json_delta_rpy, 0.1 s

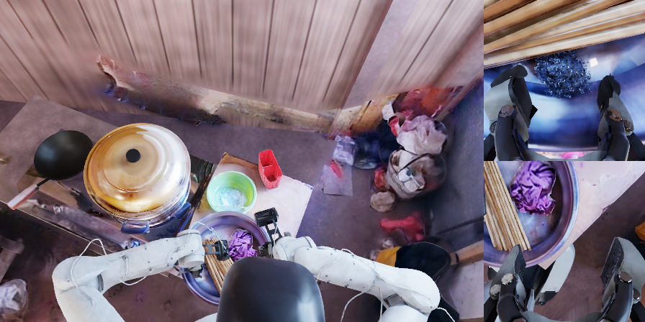R 359 -63 232, 34 16 -93, 43 -90 0, 89. L 301 196 45, -1 0 -100, -95 -30 1, 70. Camera 65 33 1341, 47 3 -88, 11 -99 2

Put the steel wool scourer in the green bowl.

{"right": {"grip": 0.75}, "left": {"position": {"x": 0.0, "y": -0.2, "z": -3.0}, "grip": 0.59}}
